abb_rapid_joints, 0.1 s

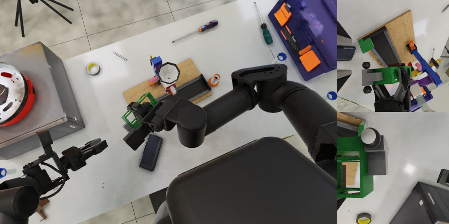R joints -48 -19 93 -121 26 69 40, 324 116 160, 36 44 -82, 79 33 52, 68. L joints 40 60 21 -116 69 47 -42, 264 272 186, 22 -83 -51, -43 -55 72, 39. Camera 158 49 893, 18 -7 -98, -36 -93 0
T_ROB_R: MoveAbsJ [-48.1,-19.3,92.9,-121.1,25.6,68.5,39.9], vmax, fine, tool0;
T_ROB_R: g_MoveTo 68.1;
T_ROB_L: MoveAbsJ [40.4,59.6,21.3,-115.6,68.6,46.7,-42.1], vmax, fine, tool0;
T_ROB_L: g_MoveTo 39.0;

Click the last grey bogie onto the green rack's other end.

T_ROB_R: g_MoveTo 27.3;
T_ROB_L: MoveAbsJ [49.0,62.3,29.9,-113.8,58.8,44.1,-48.9], vmax, fine, tool0;
T_ROB_L: g_MoveTo 34.4;
